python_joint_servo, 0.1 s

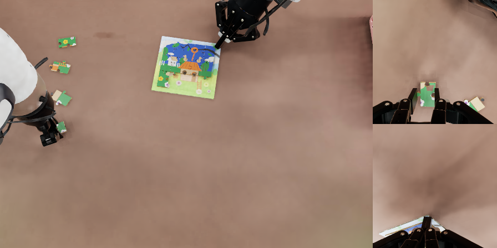R joints 12 47 19 -96 27 131 50, 501 -103 18, -35 44 -83, -69 -72 -10, 0. L joints -90 7 40 -159 -23 162 -141, 267 262 31, -4 -1 -100, 91 41 -4, 30. Camera -4 -24 866, 33 0 -94, 3 -100 1
right.servo_j([0.218, 0.816, 0.331, -1.671, 0.478, 2.284, 0.874])
right.gripper.move(0.000)
left.servo_j([-1.563, 0.124, 0.700, -2.776, -0.405, 2.831, -2.469])
left.gripper.move(0.030)

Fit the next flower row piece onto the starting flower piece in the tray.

left.servo_j([-1.568, 0.095, 0.709, -2.733, -0.336, 2.754, -2.417])
left.gripper.move(0.020)
